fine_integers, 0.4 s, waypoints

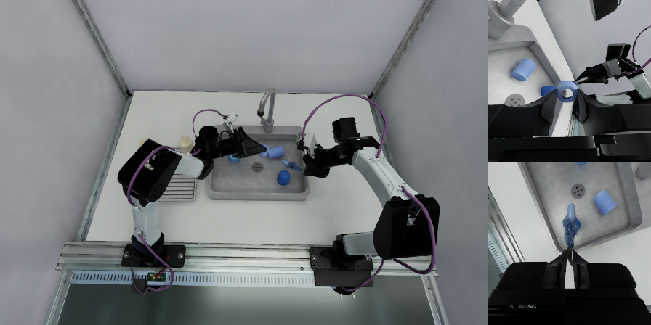R 265 -196 135, 20 64 -74, 94 -35 -5, 11. L 336 -41 160, 35 -94 -5, -42 -20 89, 43. Camera -169 15 931, 50 0 -86, 1 -100 1
26478,-19556,13471,-21296,-14507,-7773,1109,33635,-4109,16006,16523,-1042,6412,4295

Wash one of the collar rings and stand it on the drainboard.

28182,-30250,17932,-23572,-14171,-6892,0,41957,-3112,15599,16473,-2147,10037,0
